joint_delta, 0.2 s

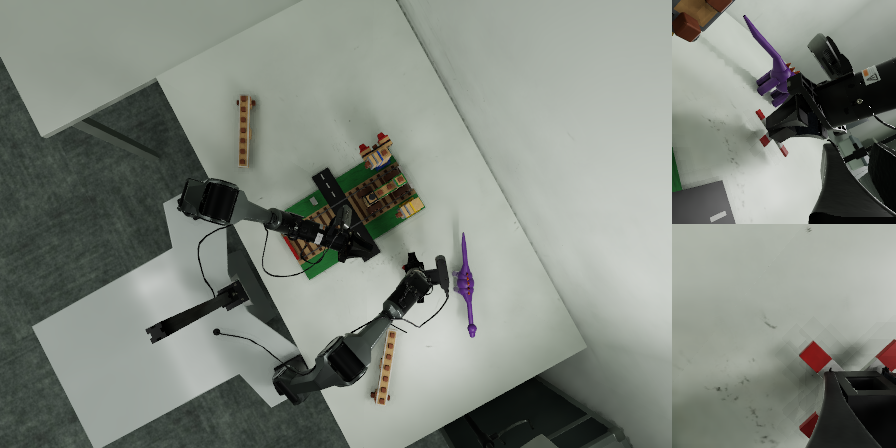R joints 13 125 -96 -7 55 35, 466 -208 42, 21 -5 -98, -31 -95 -1, 28. L joints -44 112 -51 3 -50 -53, 366 -70 139, 68 -72 -14, -38 -50 78, 23. Camera 294 -5 1331, 2 4 -100, 88 -47 0

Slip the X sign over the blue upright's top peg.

R494463500550513571472 L498507498493482509499
